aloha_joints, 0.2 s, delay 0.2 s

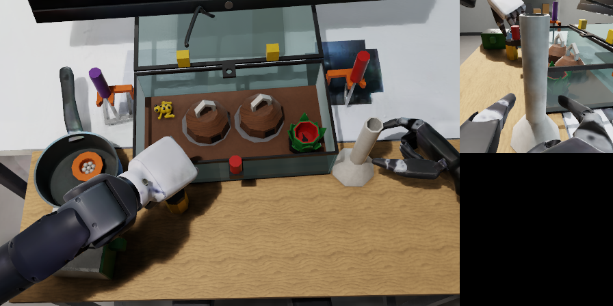R joints -30 -44 32 31 39 -18 20, 496 -234 96, 8 98 -18, 100 -8 0, 47, tips 17 86 173, 17 148 187, 0 93 117, -19 97 120, -36 103 117. L joints -47 41 -46 -18 51 -2 -52, 439 117 85, 14 11 -98, 64 -77 1, 54, tips -5 84 166, -4 154 177, 10 97 112, 24 100 112, 41 104 109. Camera 148 -4 874, 40 2 -91, -2 -100 -4
[-0.817, 0.710, -0.802, -0.309, 0.896, -0.026, -0.900, 0.56, -0.005, 0.084, 0.166, -0.004, 0.154, 0.177, 0.010, 0.097, 0.112, 0.024, 0.100, 0.112, 0.041, 0.104, 0.109, -0.522, -0.765, 0.566, 0.540, 0.682, -0.307, 0.356, 0.48, 0.017, 0.086, 0.173, 0.017, 0.148, 0.187, 0.000, 0.093, 0.117, -0.019, 0.097, 0.120, -0.036, 0.103, 0.117]

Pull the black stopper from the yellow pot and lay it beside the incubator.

[-0.787, 0.698, -0.825, -0.270, 0.929, -0.042, -0.859, 0.63, -0.005, 0.085, 0.166, -0.004, 0.153, 0.177, 0.010, 0.097, 0.112, 0.024, 0.100, 0.112, 0.041, 0.104, 0.109, -0.522, -0.765, 0.566, 0.540, 0.682, -0.307, 0.356, 0.54, 0.017, 0.087, 0.173, 0.017, 0.148, 0.187, 0.000, 0.093, 0.117, -0.019, 0.097, 0.120, -0.036, 0.103, 0.117]
